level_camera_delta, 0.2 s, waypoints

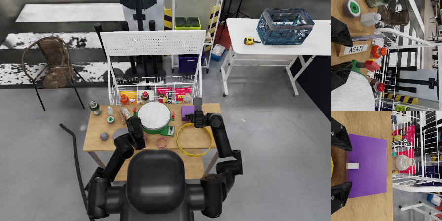R 197 1169 721, 0 79 61, 100 -1 0, 58. L -208 1143 679, -29 44 85, 95 4 30, 30. Camera 1361, 1 84 55, 100 -1 0

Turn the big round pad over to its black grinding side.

R500500500500499500499 L521488515501501500501
